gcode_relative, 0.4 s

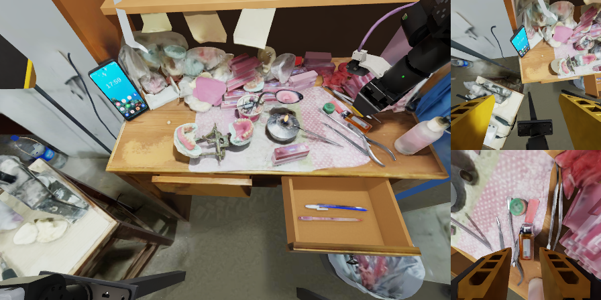R 478 -263 216, 9 21 -97, 70 -71 -9, 37. L 279 347 454, 46 -2 -89, -4 -100 0, 93. Camera 108 12 612, 48 11 -87, 12 -99 -6

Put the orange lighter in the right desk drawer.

T1 G91 G1 X0.5 Y-0.4 Z0.2 A0.0 B0.0 C0.0 S36.6
